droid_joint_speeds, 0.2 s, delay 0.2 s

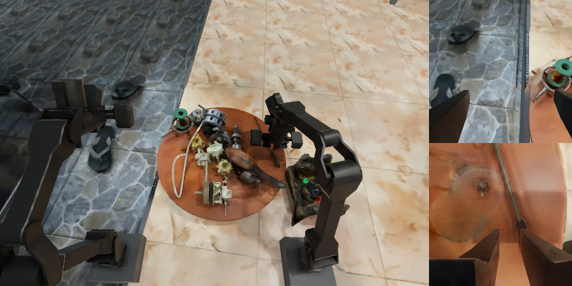R joints 13 115 86 -56 1 16, 388 -223 53, 10 1 -99, -5 -100 -1, 17. L joints 1 69 74 -43 1 0, 352 313 295, 79 0 -62, 1 -100 1, 69. Camera -100 -8 823, 55 1 -84, 2 -100 0

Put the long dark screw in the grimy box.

[0.04, 0.05, 0.03, 0.01, 0.01, 0.03, 0.81, 0.00, 0.00, 0.00, 0.00, 0.00, 0.00, 0.19]
